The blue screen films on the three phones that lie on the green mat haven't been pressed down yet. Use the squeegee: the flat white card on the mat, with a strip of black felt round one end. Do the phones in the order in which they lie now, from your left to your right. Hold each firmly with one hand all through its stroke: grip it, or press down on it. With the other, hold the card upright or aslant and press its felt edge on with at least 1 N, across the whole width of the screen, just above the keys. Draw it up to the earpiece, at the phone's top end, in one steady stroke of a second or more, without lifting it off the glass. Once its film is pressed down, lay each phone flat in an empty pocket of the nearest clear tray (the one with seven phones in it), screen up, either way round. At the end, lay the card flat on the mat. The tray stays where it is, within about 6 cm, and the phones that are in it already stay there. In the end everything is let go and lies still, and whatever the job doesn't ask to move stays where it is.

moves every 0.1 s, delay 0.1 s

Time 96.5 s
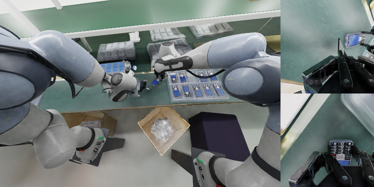C560 R534671382496600496568500426050e583551289 L501653351541584536561445557003e429517286

L501499501
L502499501
L502500500
L502500500
hold
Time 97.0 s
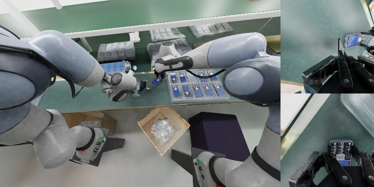C560 R535671382496600496568500426050e583551289 L501653351541583537561445557003e429517286

hold
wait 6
R500489500
R500478500
R503463499500502500490
R505450498499505499490
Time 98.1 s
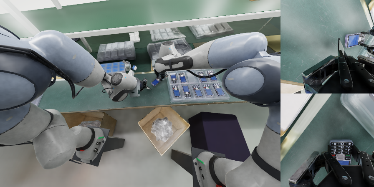C560 R535670383496600497568500426050e583549288 L502653351542583537561445556003e429517285

R517445494499516499490
R526446490499527499490
R541462485498543500490 L501502501
R554477481498554500490 L503503503
R563489480499560500490 L505504505
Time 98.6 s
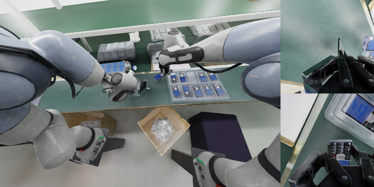C560 R544655383499600499546499411050e586540282 L502653351542583537561444556003e429518286

R564494482500563501490 L507506507
R562495483501564502490 L508509508
R560493484502565502490 L509512509
R559491486503565502490 L510514509500500501498
R557489486503565502490 L510516509
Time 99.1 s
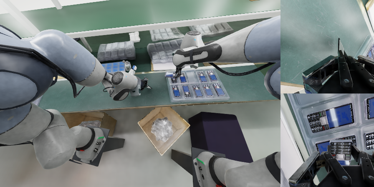C560 R569655377500600499477499403050e590532276 L503652353542583537561443556003e429518286

R557489487504565503490 L510516509
R556489488504565503490 L510516510
R551489490504560504490 L510515511500500500498
R545489492504555504490 L510515511
R534491495504546504490 L509514509
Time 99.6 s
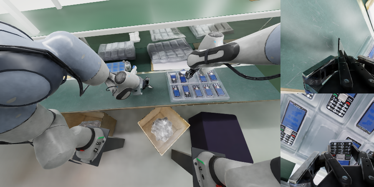C560 R597655371502600501411502455050e593527270 L507654356542582538561443555003e432520288

R526493497504539503490 L508513508
R515496500504530503490 L506511506
R508497501504523503490 L505510504
R500499503503515503490 L503509503
R495500505503510503490 L503509502
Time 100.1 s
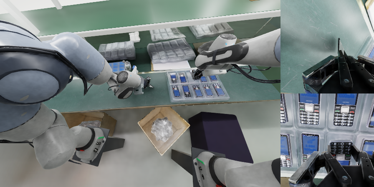C560 R610656368503600503400503494050e595525268 L508656358542582538561443555003e434522290

R492502506503507503490 L502509502
R491504508503505503490 L502509502
R492508508502504502490 L502508501
R492511510502504502490 L502506501
R493514511502504502490 L502503501
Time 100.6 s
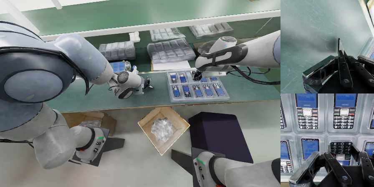C560 R610658366502600503400502497050e595526269 L509657358542583537561444556003e435523291

R493516512502504502490
R493515512503504502490 L501498500
R493514512503504502490 L500497500
R493508512503504502490 L499497500
R493504511502504502490 L498498500
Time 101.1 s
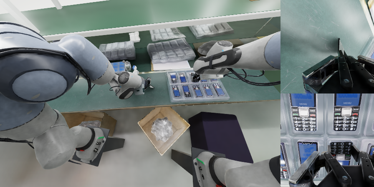C560 R610664366502600503400502498050e595528271 L509658358542583537561444555003e436524292

R493501511502504502490 L498498500
R493499511502504502490 L498498499
R493499511502504502490 L499498499
R493499511502504502490 L499498499
R495499510502503501490 L499498499
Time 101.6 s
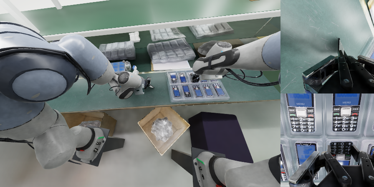C560 R609665367501600504400501499050e595529272 L509658358542582537561443556003e436524292

R497499509 L499498499
R499499507 L499498499
R501500505 L499498499
R501500503 L499498499
L499498499
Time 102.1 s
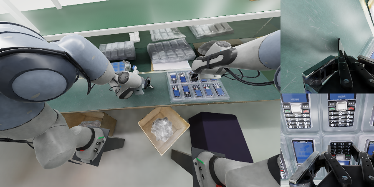C560 R608665369501600506400501501050e594529272 L509658358542582537561443556003e436524292

L499498499
L499498499
L498499499
L498500499
L498501498
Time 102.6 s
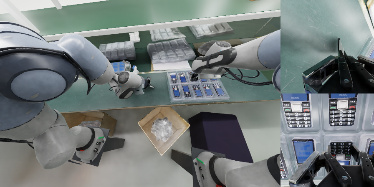C560 R608665369501600506400501501050e594529273 L510658358543582538561443556003e436523292

L498501498
L498501498
L498500499
hold
hold
hold
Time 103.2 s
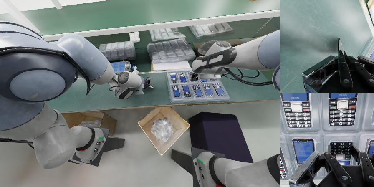C560 R608665369501600506400501501050e594529273 L509658358542582537561443556003e436523291

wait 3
R500499499499500500514 L500501500501500500540
R500499499499500500506 L500501500501500500540
R500499500500500500506 L500501500501500500540
L501500500501500500540
L501500500501500500536
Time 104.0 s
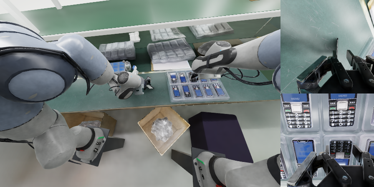C560 R608665369501600505400501501057e594529273 L509658358542583538561444556036e436523291

L502500500501500500524
L502500500501500500511
hold
hold
hold
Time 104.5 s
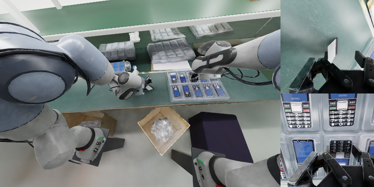C560 R608665369501600505400501501055e594529273 L509658358542582538561443556066e436523291

hold
hold
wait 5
R500491500
R500481500
R500467498 L499506499
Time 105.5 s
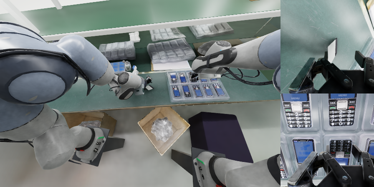C560 R608664370501600505400501501055e594529272 L509657358542582538561443555066e436523291

R500456496 L498511498
R501441489 L497519497
R502431483 L496525497
R503436479 L493525493
R505445477 L489523490
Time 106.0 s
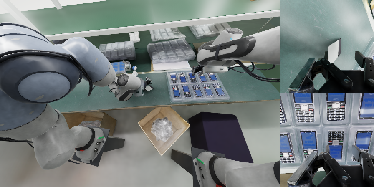C560 R607646370499600506400499501055e594522264 L507661357542582538561443555066e438525292

R505468479 L485513485
R505487484 L481504482
R505501489498499498500 L482474483
R505507492498499498500 L484446484
R505507494498499498500 L488433487
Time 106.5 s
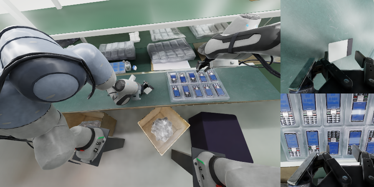C560 R607633366498600507400498502055e593516255 L502664352543582539560442555066e439525292

R505505496498499498500 L488430487
R504504497 L488449487
R502502499 L489470488
L491488491
L494498494
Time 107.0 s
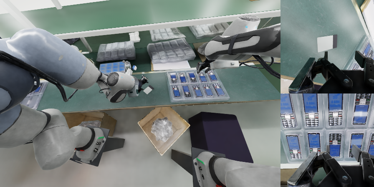C560 R608634364500600505400500501055e593516255 L500646350543581540559441555066e425514281

L496501497
R501501502 L498500498
R501501502 L499498499
R501501502 L500497499
R500501502 L500496500
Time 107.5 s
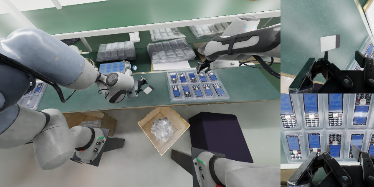C560 R608634364500600505400500501055e593516255 L499647349542582539560443556066e424514280

R500500502 L501495501
R500500502 L501496501
R500499502 L501498500
R500499502
R500499502
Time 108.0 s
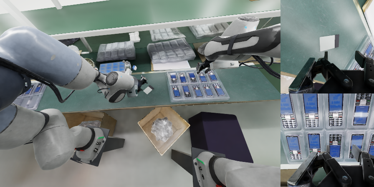C560 R608635364500600505400500501055e593517255 L499645349542582539560443556066e423513279

R500500502
hold
hold
hold
hold
hold
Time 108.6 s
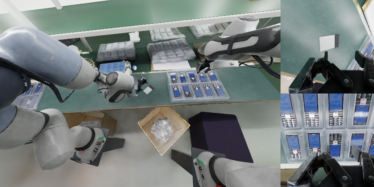C560 R608635364500600505400500501055e593517255 L499645349542582539561443555066e423513279

hold
hold
hold
hold
hold
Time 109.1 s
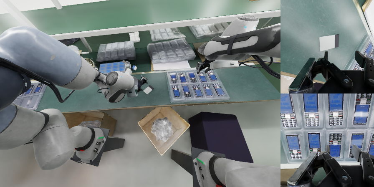C560 R608635364500600505400500501055e593517255 L499645349542582539561443555066e423513279

hold
hold
hold
hold
hold
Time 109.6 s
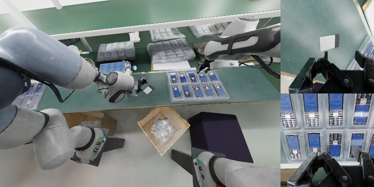C560 R608635364500600505400500501055e593517255 L499645349542582538561443555066e423513279

done
